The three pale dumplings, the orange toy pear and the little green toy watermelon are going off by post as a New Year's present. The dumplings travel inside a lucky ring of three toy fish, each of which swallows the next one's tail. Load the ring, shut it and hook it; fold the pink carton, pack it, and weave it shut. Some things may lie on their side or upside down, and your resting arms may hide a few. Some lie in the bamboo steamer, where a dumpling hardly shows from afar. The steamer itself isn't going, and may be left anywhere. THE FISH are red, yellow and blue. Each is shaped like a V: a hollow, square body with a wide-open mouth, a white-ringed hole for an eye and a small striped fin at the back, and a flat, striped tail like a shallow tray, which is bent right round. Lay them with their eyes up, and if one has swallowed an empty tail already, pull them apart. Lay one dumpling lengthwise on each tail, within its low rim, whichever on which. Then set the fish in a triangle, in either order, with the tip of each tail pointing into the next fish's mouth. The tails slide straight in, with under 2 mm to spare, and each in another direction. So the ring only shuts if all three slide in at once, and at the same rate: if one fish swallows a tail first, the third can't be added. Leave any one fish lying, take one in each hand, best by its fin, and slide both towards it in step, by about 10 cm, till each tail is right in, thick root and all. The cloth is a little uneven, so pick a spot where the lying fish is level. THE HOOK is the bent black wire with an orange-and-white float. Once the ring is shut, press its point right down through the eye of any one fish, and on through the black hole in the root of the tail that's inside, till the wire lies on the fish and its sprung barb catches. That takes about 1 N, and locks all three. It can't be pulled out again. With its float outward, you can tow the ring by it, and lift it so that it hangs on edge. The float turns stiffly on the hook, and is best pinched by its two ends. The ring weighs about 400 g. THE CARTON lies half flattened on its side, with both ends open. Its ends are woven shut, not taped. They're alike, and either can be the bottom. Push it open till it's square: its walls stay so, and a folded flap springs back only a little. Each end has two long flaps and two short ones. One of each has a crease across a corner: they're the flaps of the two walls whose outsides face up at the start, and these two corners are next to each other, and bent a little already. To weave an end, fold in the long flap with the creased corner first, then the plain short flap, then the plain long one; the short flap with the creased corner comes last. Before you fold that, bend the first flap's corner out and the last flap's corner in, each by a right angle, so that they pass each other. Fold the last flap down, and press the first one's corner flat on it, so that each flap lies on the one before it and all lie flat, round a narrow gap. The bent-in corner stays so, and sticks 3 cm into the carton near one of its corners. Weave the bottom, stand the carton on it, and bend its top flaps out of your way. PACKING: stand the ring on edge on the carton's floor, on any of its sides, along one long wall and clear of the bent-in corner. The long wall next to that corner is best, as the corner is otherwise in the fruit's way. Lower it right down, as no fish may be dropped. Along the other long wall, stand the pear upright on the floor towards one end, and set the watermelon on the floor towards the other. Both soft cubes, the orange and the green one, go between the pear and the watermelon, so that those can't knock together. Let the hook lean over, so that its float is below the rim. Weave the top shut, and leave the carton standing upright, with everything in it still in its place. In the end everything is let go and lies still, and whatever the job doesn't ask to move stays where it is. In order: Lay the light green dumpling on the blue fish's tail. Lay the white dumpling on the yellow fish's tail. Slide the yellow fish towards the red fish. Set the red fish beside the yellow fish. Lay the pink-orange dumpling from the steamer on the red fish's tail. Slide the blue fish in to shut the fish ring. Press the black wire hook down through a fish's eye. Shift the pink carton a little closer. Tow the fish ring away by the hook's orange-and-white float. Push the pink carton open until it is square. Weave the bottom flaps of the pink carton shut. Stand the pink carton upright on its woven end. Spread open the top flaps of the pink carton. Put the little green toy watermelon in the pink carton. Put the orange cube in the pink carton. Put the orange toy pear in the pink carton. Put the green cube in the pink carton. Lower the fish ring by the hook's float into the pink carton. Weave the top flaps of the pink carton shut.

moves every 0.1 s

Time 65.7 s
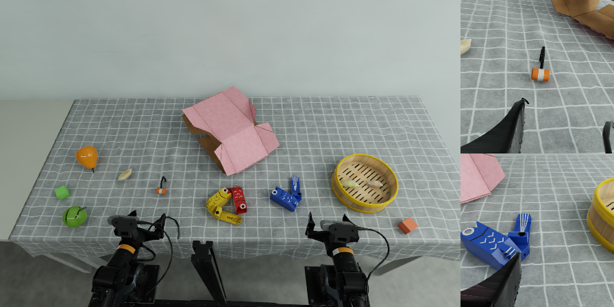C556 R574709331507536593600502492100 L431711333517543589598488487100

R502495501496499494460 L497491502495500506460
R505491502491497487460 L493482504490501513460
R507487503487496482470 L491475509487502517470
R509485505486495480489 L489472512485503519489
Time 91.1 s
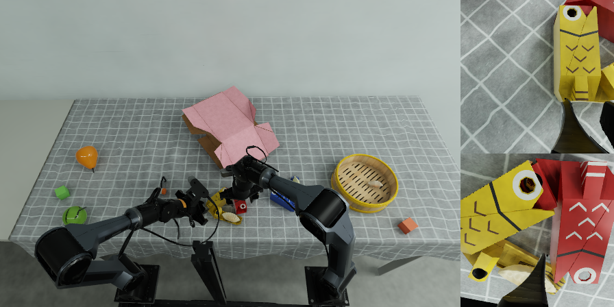C556 R507726349502600498598499519062 L475724344541584536567499426027

R498514501 L509507506
R497512501 L509507505
R497512502 L508507505
R499513501 L508506505
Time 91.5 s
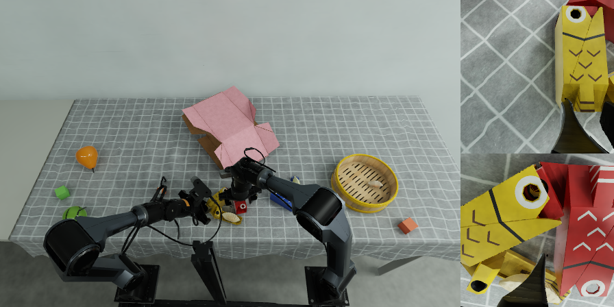C556 R506729350502600498598499519062 L477727346541584536567499426027

R501513499 L507505504
R501513498 L507505503
R501513498 L506504503
R501511499 L505502502
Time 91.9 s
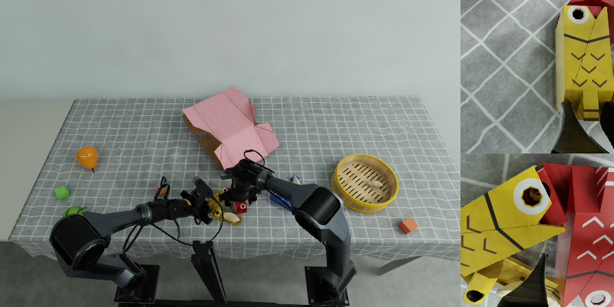C556 R506731350502600499598499519062 L478729346541584536567499425027

R502508499 L504501501
R502506498500500500491 L503500501501500500495
R502505498500500500491 L503499500501500500495
R502505499500500500488 L503499500500500500491
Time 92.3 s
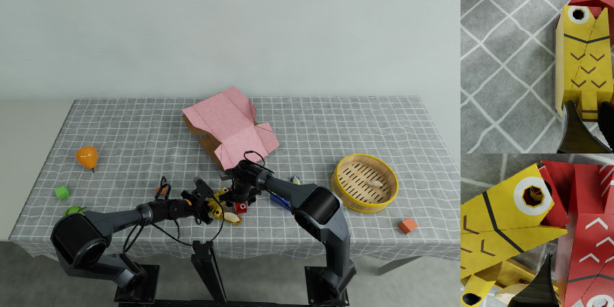C556 R506732350502600498598499519053 L478729347541584536567499426021

R501504499500500500492 L502500500500501500493
R501504499500500500492 L502499500500501500494
R501504499500500500495 L503499500
R501504499 L502499500
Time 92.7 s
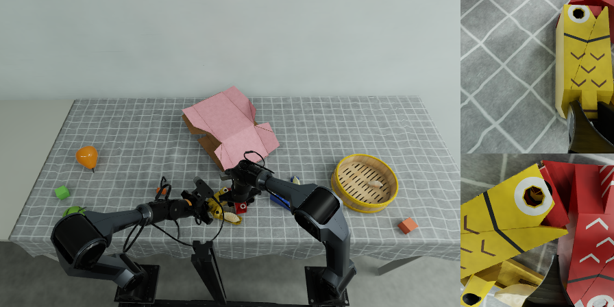C556 R506732350502600499598499519044 L478729347541584536567500426014

R501504499 L502499500
R501503499 L503499501
R501502499 L502499500
R501501499500500500495 L503499500500501500495
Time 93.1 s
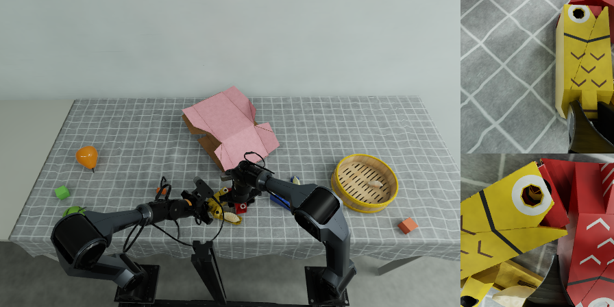C556 R506733350502600499598499519042 L478729347541584536567500426013

R500501500500500500495 L503499501500501500495
R500500500500500500494 L502499500
L502499500
R500500500499500499461 L503499500500501500488
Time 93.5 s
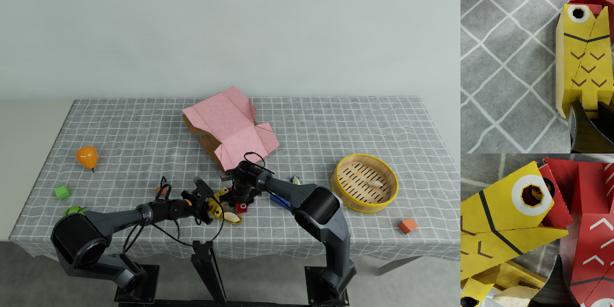C556 R506733350501600499598499519039 L478729347541584536567500426012

R500500500499500499461 L502499500500501500488
R500500500500500500462 L502499500500500499488
L502499500
L502499501
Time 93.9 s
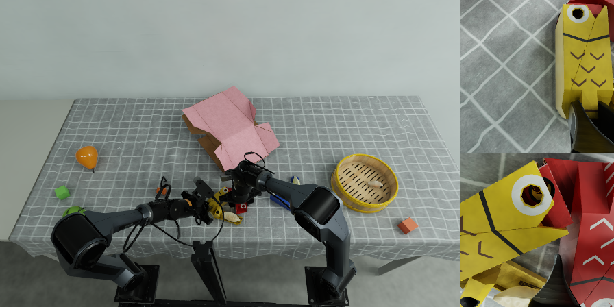C556 R506733350501600499598499519039 L478729347541584536567499425012

L502499501
L502499501
L502499501
L502499501
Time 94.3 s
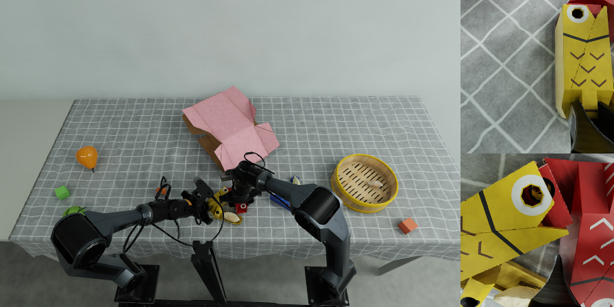C556 R506733350501600499598499519039 L478729347541584536567499425012

L502499501
L502499501
hold
hold
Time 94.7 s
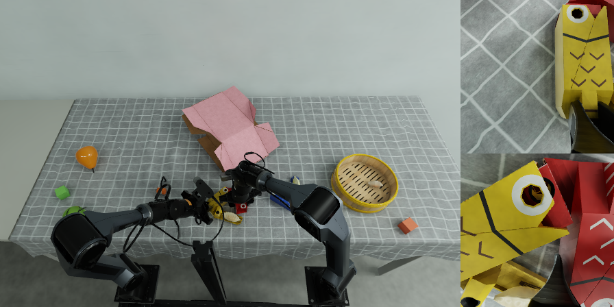C556 R506733350501600499598499519039 L478729347541584536566499425012

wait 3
R503499502 L499499498
R506499505 L496498496
R508498507 L494498493
R511498509 L491498491
R513498512 L487498487
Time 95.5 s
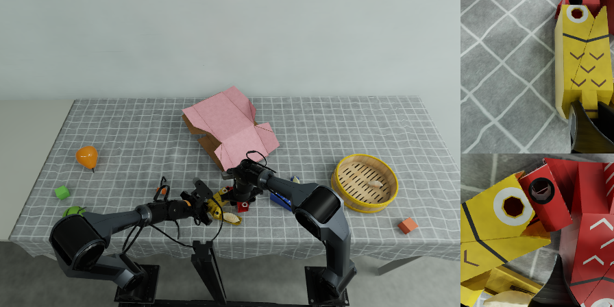C556 R508733351501600499598499519039 L477729345541584536567499425012

R514498512 L486498486
R515498513 L485498486
R515498513 L485498486
R515498514 L486498486
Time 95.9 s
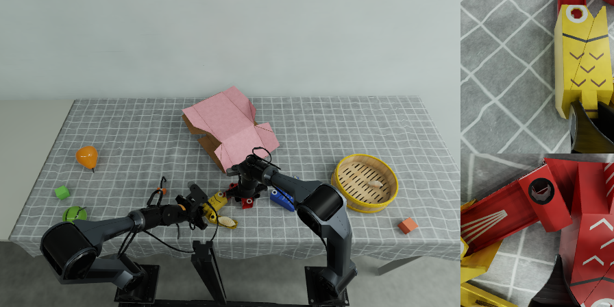C556 R512733355501600498598499519039 L473729342541584536567499426012

R514498513 L487498487
R511498510 L489498490
R509498509 L490498491
R508499508 L491498492
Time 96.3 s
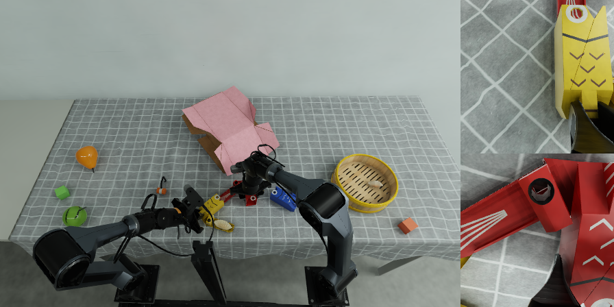C556 R515733357501600498598499519039 L471729339541584536566499425012

R508499508 L491498492
R508500509 L491498492
R508501509 L491498492
R507501508 L493498493
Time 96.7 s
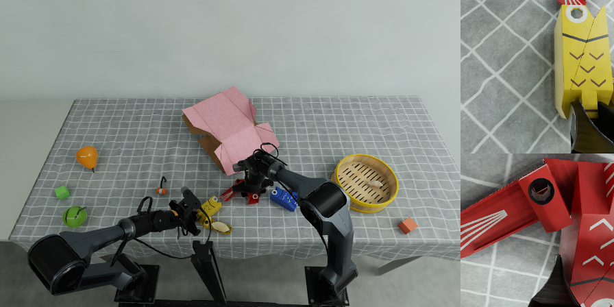C556 R517733359501600498598499519039 L469729337541584536566499425012

R505501506 L495498495
R503501505 L496498497
R503501504 L496498498
R502501504 L497498498
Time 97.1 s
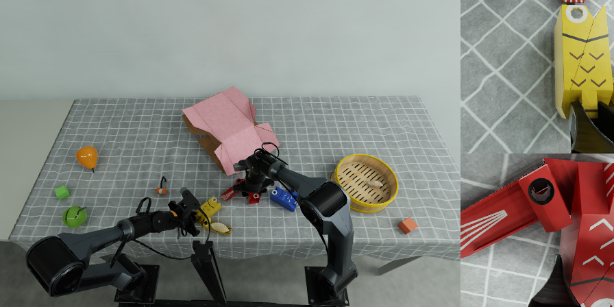C556 R518733359501600498598499519039 L468729337541584536566499425012

R502501504 L497498498
R502501504 L497498498
R502501504 L497497498
R502501504 L497497498
R502500503 L497498498
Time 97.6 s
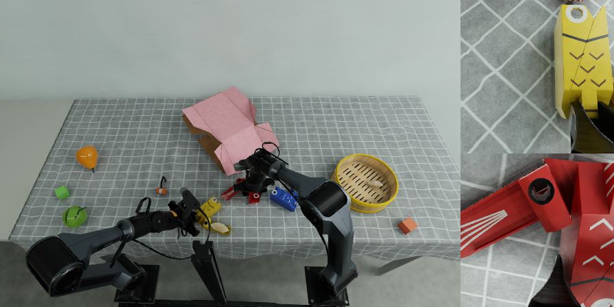C556 R518733360501600498598499519039 L468729337542584535566499425012

R501501502 L497498498
L497498498
L497498498
L497497498
L497498498
R500500501500500500516 L497498498
R500500501500500499516 L497498498
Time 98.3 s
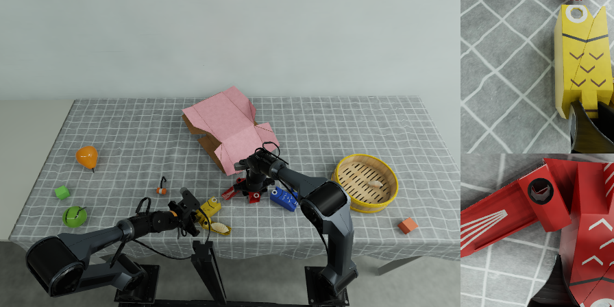C556 R519734360501600498598499519046 L468729337542584535566499425012

R500500501500500499514 L497497499
R499498501 L497497498
R499496501 L497498499
R499495501 L498499499
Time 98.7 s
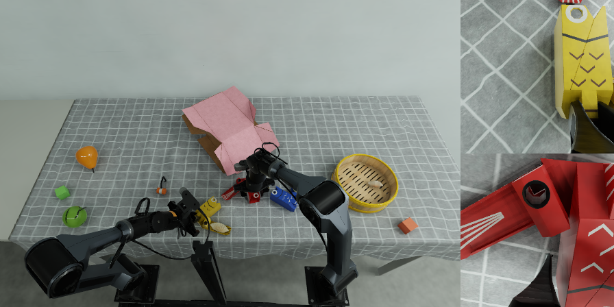C556 R519735360502600497598499519053 L468729337542584536567499425012

R499495500 L498499499
R499478500503500502500 L498499499
R499461501504500503500 L498499499
R507451501506504504500 L498499499
R515448501506507504500 L498499499
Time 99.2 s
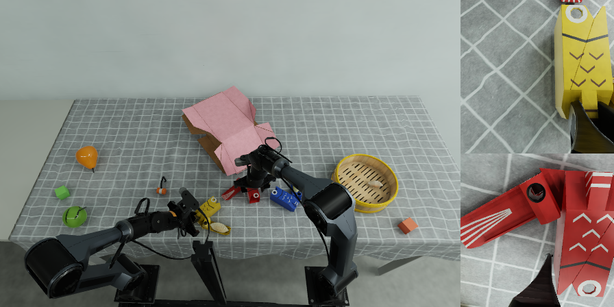C556 R519726361499600502598501517053 L468729337542584536567499425012

R528461501505514503500 L499499499
R538475501503519502500 L499499499
R531487498501516501500 L499499499
R534491497500517500500 L499498499
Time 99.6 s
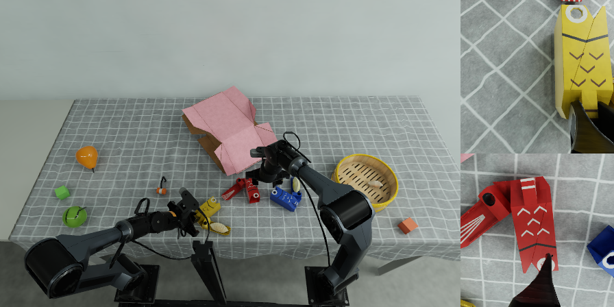C556 R529718362497600505600503500053 L468729337542584536567499425012

R537491498501518501500 L499498499
R530491499502515501500
R532491500502517501500
R535490501503518501500
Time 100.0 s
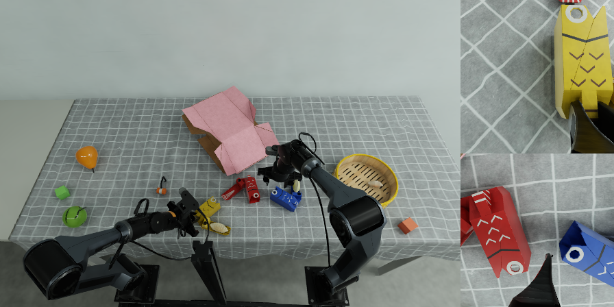C556 R540717362497600506598504482053 L468728336542583536566499425012

R528491500502515501500
R531491500503516501500
R535491501503518501500
R529492500502515501500
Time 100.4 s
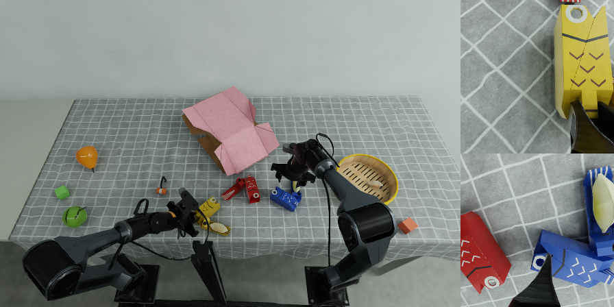C556 R550715363498600508593505464053 L468728336542583536566499425012

R531491500502517501500
R535491500502519501500
R528492499502515501500
R531492499502516501500
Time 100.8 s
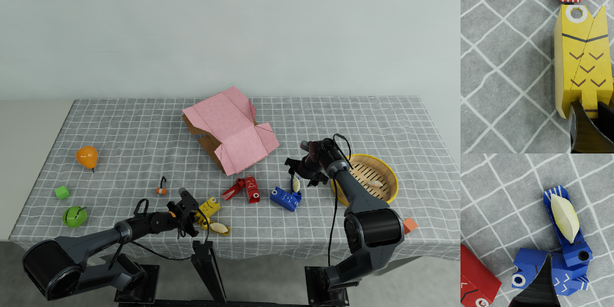C556 R560713364498599510585507448053 L468728336542583536566499425012

R535491499502518501500
R528492499502515500500
R530492499502517500500
R534491499502518501500
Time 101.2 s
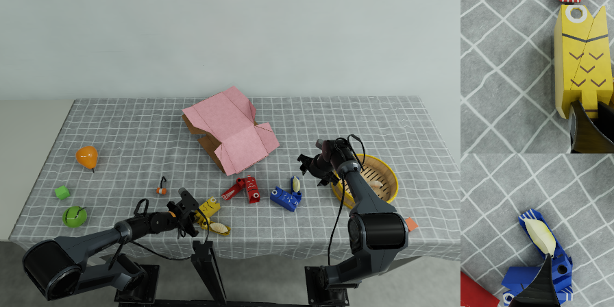C556 R571712365500599512574508434053 L468728336542583536566499425012

R528492498501515501500
R531491498501516501500
R533490499502518501500
R527490499502515501500
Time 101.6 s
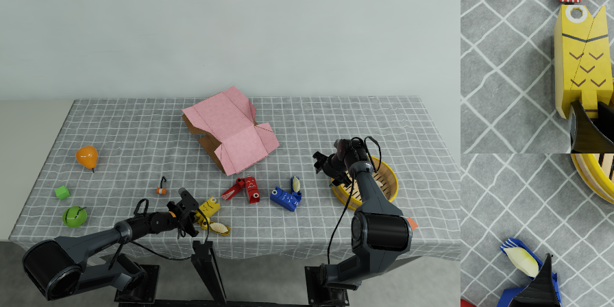C556 R582711365501599512561509421053 L468728336542583536566499425012

R529489501502517501500
R533489501502519501500
R527490501502515501500
R529494501501516501500
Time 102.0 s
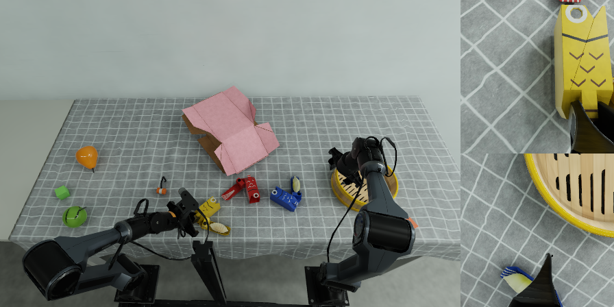C556 R592709365503599515545512412053 L468728336542583536566499425012

R533497501500518501500
R526498500499515501500
R529500501499516501500
R533502501499518502500
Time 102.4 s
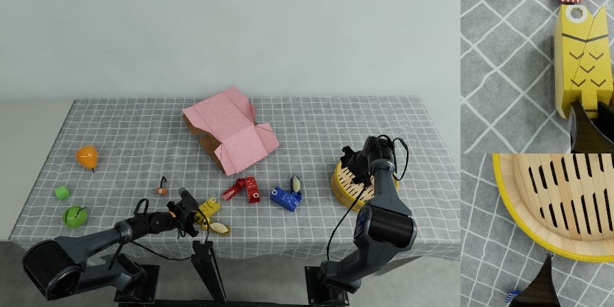C556 R602710366504599514529512405053 L468728336542583536566499425012

R527502501499515501500
R529504501499517501500
R533505502498518502500
R527503502499515501500
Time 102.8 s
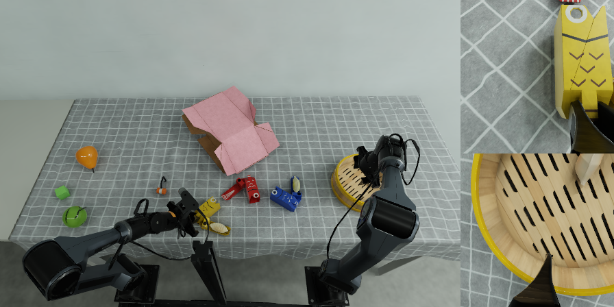C556 R612713367504599511510511401053 L468728336542583536566499425012

R528504501498515501500
R527504501498515501500
R527504502499515501500
R518501500499511501500
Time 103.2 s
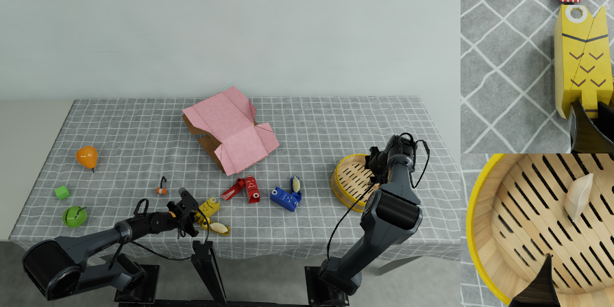C556 R622715368504599509495510401053 L468728336542583536566499425012

R514500500499509501500
R512499500499508500500
R513499500499508500500
R511499499499507500500
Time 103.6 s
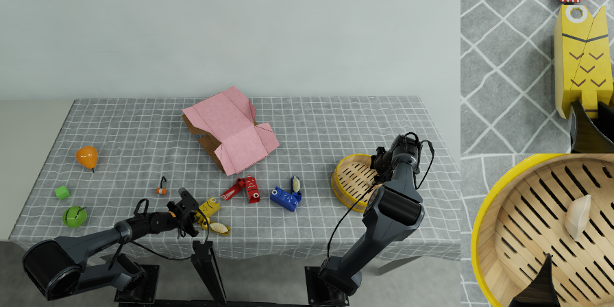C556 R626717369505600509486509401053 L468728336542583536566499425012

R509498499499506500500
R508498499499505500500
R508498499499505500500
R507498498499505500500
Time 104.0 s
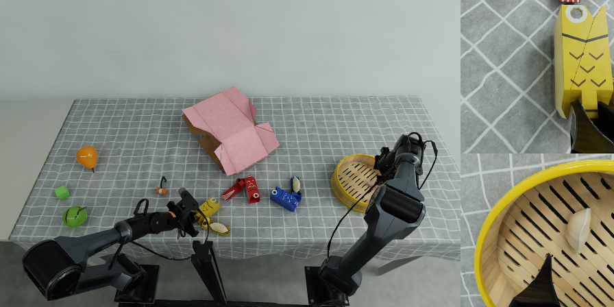C556 R630718369505600508481509402053 L468728336542583536566499425012

R506497498499505500500
R503496498499503500500
R501495498
R499495498
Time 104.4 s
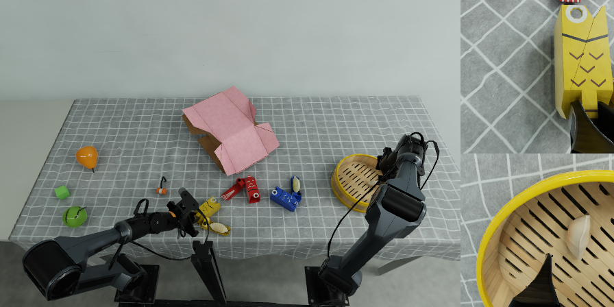C556 R631718369505600508478508403053 L468728336542583536566499425012

R499496498
R499496498
R499495498
R499495498
R498495498
R498495499
R499495499
R499495498
R498495498
R498496498
R501508498496504503500
R503518498493507505500
R503521498492508505500
